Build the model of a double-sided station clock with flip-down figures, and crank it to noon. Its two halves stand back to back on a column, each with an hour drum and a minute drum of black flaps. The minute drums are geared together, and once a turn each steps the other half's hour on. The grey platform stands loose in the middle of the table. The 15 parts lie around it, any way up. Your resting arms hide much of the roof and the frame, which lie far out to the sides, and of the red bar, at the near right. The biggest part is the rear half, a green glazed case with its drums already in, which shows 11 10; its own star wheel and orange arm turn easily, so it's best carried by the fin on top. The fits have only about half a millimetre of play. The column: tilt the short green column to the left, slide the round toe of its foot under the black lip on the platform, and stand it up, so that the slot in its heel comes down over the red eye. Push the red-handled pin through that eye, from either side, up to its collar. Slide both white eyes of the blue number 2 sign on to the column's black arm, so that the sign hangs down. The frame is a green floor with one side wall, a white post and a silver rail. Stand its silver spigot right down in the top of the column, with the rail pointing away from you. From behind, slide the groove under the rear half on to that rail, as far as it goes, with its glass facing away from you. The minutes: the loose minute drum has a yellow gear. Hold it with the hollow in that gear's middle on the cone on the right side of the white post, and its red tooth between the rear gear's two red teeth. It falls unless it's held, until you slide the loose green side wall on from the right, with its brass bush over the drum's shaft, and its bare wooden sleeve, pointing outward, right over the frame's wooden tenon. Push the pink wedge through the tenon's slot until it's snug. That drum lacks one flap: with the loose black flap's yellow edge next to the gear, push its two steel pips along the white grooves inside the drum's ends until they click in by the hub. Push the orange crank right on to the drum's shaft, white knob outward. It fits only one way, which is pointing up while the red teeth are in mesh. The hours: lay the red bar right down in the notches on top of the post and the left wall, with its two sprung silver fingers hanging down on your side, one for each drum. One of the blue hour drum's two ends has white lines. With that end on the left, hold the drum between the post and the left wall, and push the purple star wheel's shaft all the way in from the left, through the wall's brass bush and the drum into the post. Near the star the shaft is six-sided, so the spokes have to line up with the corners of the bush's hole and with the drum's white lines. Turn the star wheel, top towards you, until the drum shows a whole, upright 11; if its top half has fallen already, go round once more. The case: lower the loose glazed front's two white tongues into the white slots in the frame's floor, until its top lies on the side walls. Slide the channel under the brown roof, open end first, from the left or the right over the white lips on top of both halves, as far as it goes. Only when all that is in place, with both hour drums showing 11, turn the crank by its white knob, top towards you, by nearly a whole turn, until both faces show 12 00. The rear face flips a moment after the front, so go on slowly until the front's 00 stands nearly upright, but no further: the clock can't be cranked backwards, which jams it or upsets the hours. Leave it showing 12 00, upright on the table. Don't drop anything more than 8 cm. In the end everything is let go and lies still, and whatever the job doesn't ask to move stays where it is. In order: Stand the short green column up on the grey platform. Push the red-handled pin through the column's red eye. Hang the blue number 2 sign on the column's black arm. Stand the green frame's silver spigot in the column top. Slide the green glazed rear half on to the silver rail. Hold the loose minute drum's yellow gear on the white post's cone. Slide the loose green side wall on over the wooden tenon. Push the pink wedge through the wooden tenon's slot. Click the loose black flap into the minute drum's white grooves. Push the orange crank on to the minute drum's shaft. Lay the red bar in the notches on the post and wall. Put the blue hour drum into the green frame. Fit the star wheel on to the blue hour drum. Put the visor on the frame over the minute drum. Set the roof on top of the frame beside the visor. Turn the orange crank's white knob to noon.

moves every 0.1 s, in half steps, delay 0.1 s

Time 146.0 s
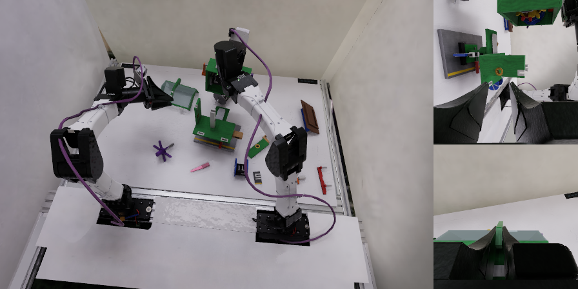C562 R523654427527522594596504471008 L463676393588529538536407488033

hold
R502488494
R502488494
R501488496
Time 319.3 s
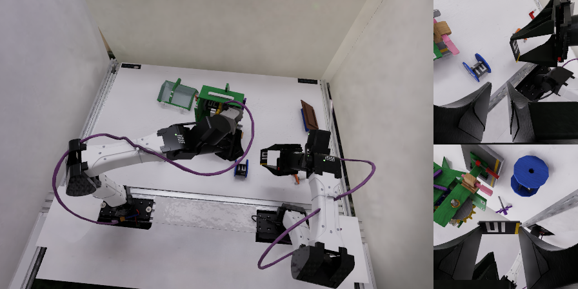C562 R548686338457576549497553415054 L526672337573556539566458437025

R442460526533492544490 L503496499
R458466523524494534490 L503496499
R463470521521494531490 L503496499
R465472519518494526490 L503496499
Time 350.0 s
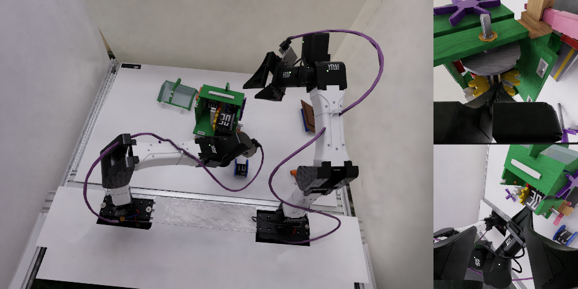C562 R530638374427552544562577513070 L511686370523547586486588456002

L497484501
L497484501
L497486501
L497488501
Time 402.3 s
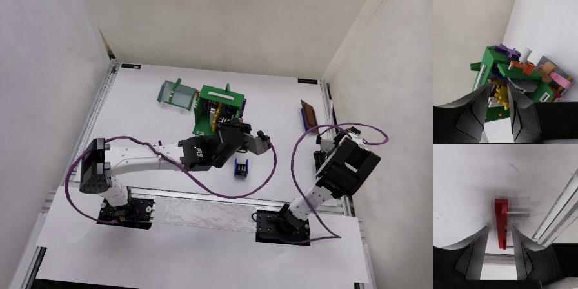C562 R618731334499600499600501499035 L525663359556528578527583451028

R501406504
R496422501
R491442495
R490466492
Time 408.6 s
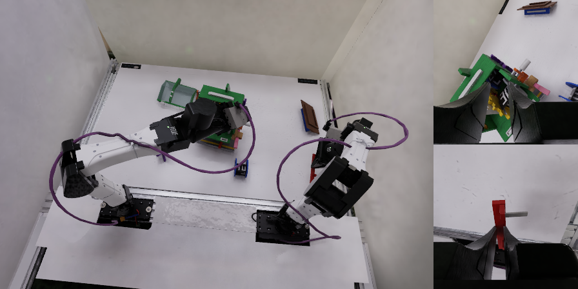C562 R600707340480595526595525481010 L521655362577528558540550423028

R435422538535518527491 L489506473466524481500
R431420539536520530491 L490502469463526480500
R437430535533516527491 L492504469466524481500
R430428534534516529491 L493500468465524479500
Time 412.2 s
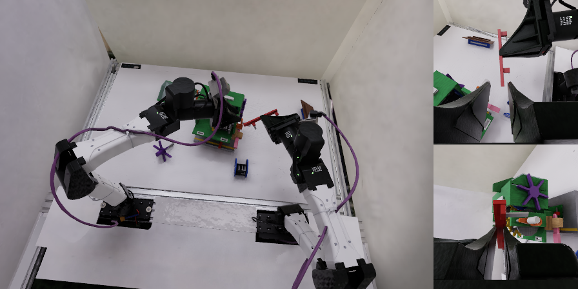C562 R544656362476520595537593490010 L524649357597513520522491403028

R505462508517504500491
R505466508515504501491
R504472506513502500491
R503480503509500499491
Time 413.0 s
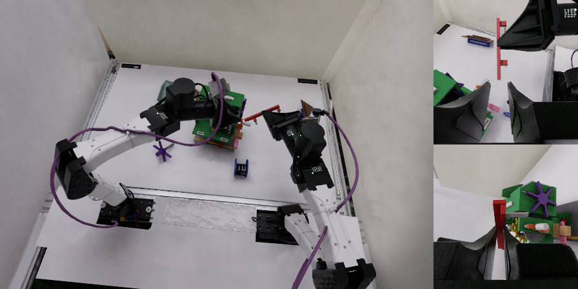C562 R545651363477512597536593496010 L524650357597514520522491403028

hold
L509498503501498504500
L519498507500498506500
L528498510500498506500
L539502510500498506500
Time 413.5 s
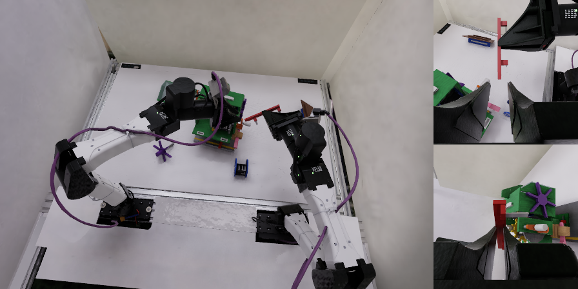C562 R545651363478512597536593497010 L524649358597514521522491403028

L543516509497500508500
L544524507497500508500
L544520507498500506500
L544514507
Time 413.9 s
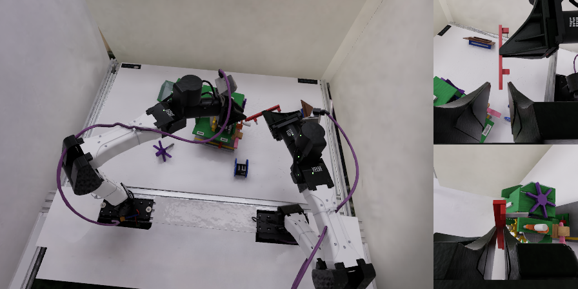C562 R545651363477512597537593497010 L529649359596515522523491403028

L543508505
L540504506
L537504505
L535502504
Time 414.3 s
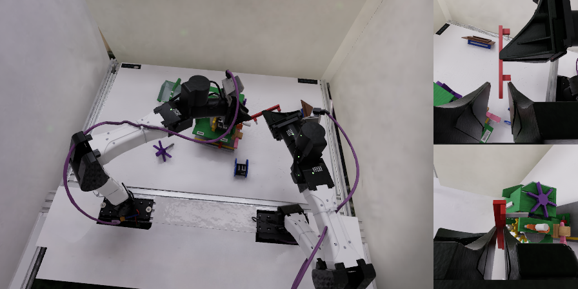C562 R545651363477512597537593497010 L533651360596516522523491403028

L535502504
L535502504
L533502503
L525502501
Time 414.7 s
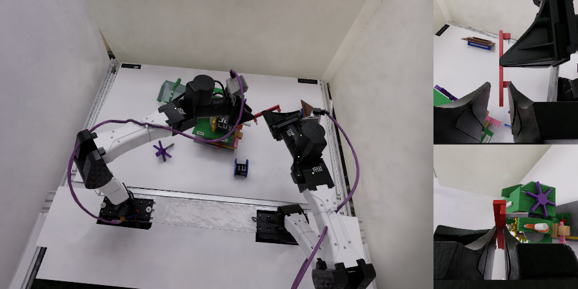C562 R545651363477513596537593497010 L536651361596517522523491403028

L522500499
L518498498
L518498498
L518498498
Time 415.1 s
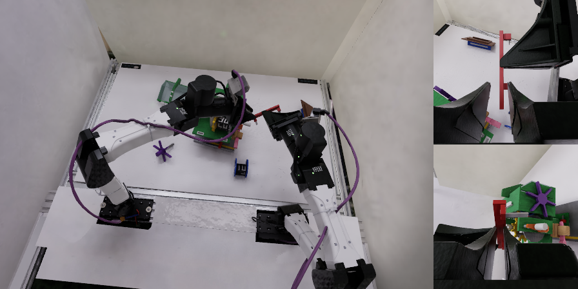C562 R545651363477513596537593496010 L537652361596517522524491403028

L515500499
L511502500
L504502501
hold
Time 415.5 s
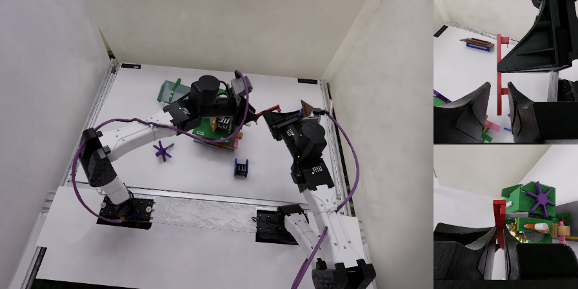C562 R545651363477513596537593497010 L539652361596517521523491403028

L500496500
L500496500
hold
hold
hold
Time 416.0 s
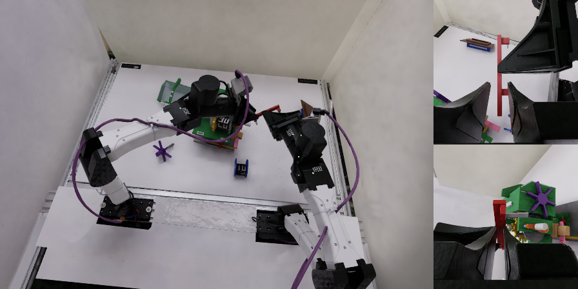C562 R545651363477513596537593497010 L539652361596517521523491403028

hold
L500500500500500500472
L500500500500500500472
L500500500500500500483
L499500502502500501495
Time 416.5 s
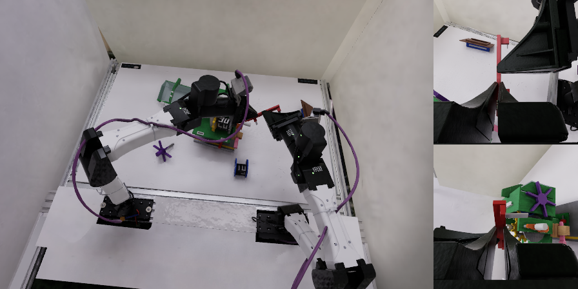C562 R545651363477513596537593496010 L539652361596517521523491403005

L499500502502500501495
L499500502502500501495
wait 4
R500500500500500500518
R500500500500500500518
R500500500500500500516
L500500500
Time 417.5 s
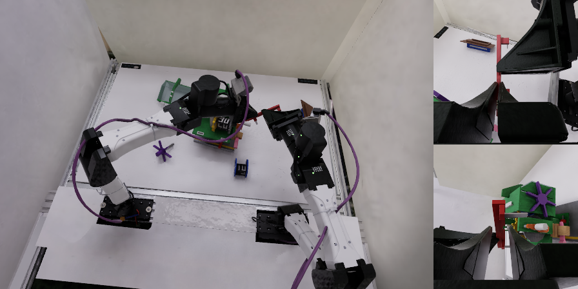C562 R545651363477513596537593497026 L539651361596516521523492403005

R503498480
R509496458
R513496441
R516498431
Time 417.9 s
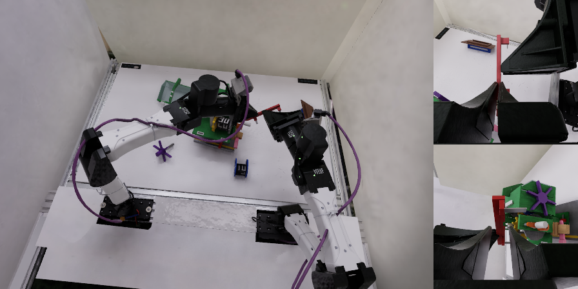C562 R546650360477511597536593498026 L539651361596516521523492403005

R511510453494498500500
R504522476490498498500
R470538500489500494500 L474500514503504510495
R442546507495502492500 L447498528508508518495
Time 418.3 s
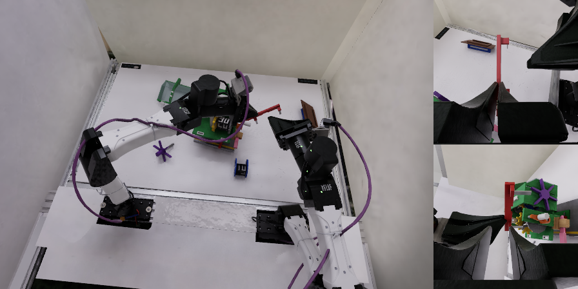C562 R548646352478508597536593501026 L539651361596516521523492403005

R425550513500504489500 L426494539515512524495
R435558526502516488500 L413496541517516530495
R452560538505528485500 L410500527518522532495
R459550538509530486500 L416506514518526534495
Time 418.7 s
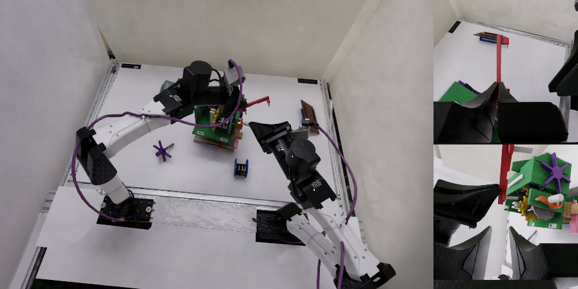C562 R533651351470510595539592503026 L530649370594524523523501403005

R454544534511528487500 L415516512516530533495
R454538532513528488500 L417526513513534534495
R454536528515526488500 L421536512511534534495
R449538524515524488500 L423548508507538532495
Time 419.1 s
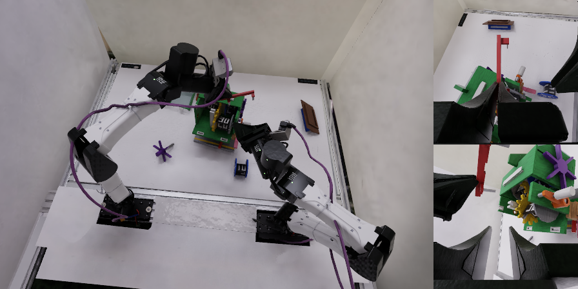C562 R521658355476509597546589503026 L517646377592535519515514402005

R448538522515524488500 L422552499506540530495
R448536520514522490500 L425546494503542527495
R450532516513520492500 L436552488503544520495
R457528514513518492500 L450554480502544513495
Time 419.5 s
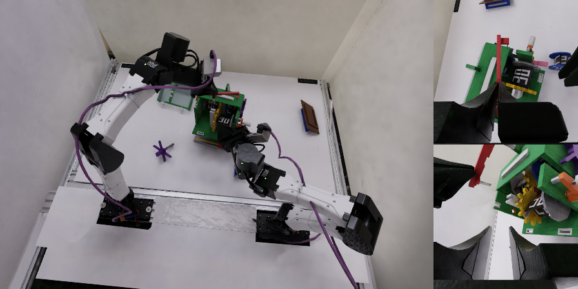C562 R508665358482506598552585505026 L506651382588547511500522402005

R460524511511516493500 L461558471498544510495
R468514507510514495500 L470546472496540505495
R483500505509512499500 L482530474496530501495
R497488503508510501500 L489524473495524496495
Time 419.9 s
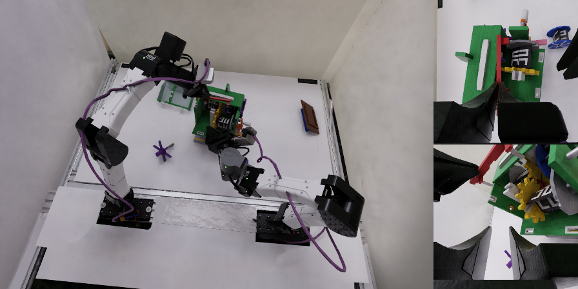C562 R500671360486503599557582505026 L500659383584554499483524404005

R506486500506508502500 L493522472496518494495
R507492498504506499500 L495526473494516494495
R505500498 L492524474496514494495
R503504497 L495510479499512491495
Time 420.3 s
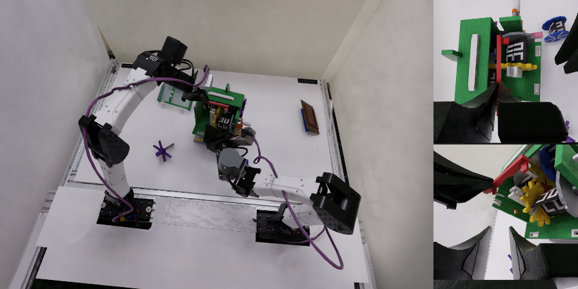C562 R500668360489499599555583507026 L499664382583556493477523406005

R501506496 L497502480502512490495
R501510498 L495498479502510488495
R500510500 L495494479502510488495
R502508501 L495486479500508487495
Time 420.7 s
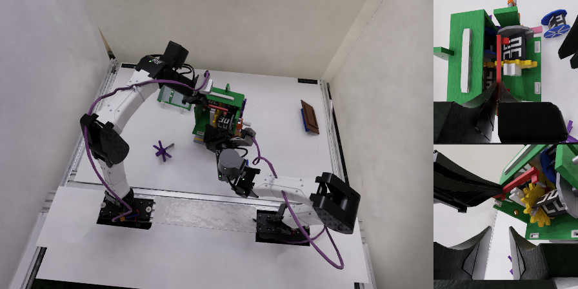C562 R500668360490499600556583507026 L499669382582556492474524406005

R502506501 L495486479498508489495
R503506499 L495486479497506490495
R501506498 L495486477495506490495
R501506498 L495486477495506490495
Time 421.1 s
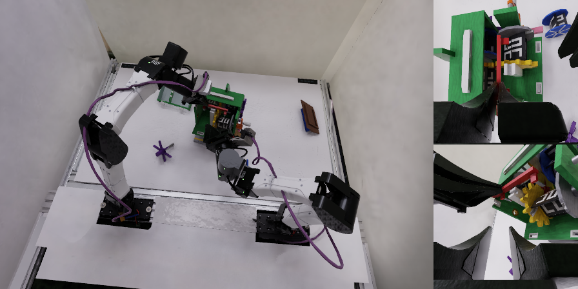C562 R500668360490499600556582506026 L499668382583555492474526407005

R503504499 L495486477495506492495
R501504498 L495486479496506492495
R500506500 L497488484498504495495
R502504501 L498494487
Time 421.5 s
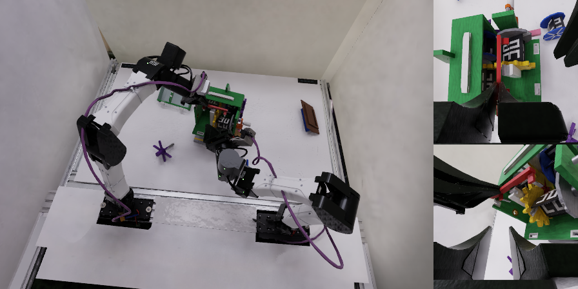C562 R500668360490499600556582506026 L499667381584553490473526407005

R500504500 L499498491
R501504498 L499502496
R501504498 L499506497
R500504500 L498506499
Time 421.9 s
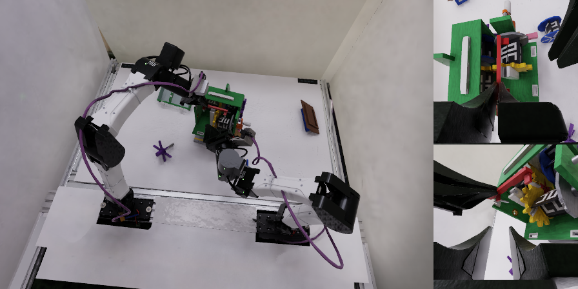C562 R500668360490499600556582506026 L499666380585551489472527408005

L498504499
hold
hold
hold
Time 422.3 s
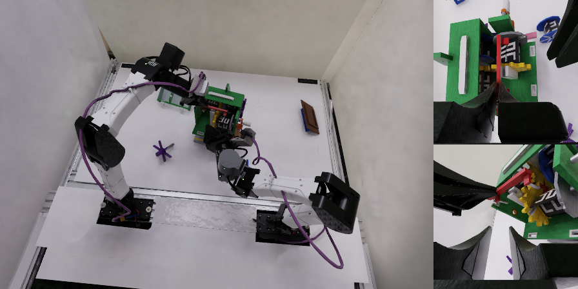C562 R500669360490499600557582506026 L498666379585551489472526407005

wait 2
L499504502500500500495
L498506499501502498495
L496510499
L496510499
L498504499
L499504497
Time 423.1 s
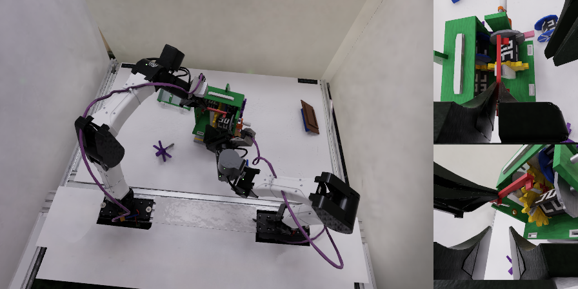C562 R500669360490499600557582506026 L498668378585552488472524407005

L499502496
L498502493
L499502491498502499495
L499502491494502500495
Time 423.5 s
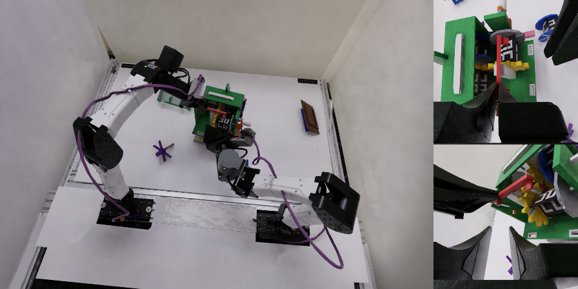C562 R500669360490499600557582506026 L498668378585551488472527408005

L498502493486500503495
L498502493479500505495
L499504496471500509495
L502512501467500509495
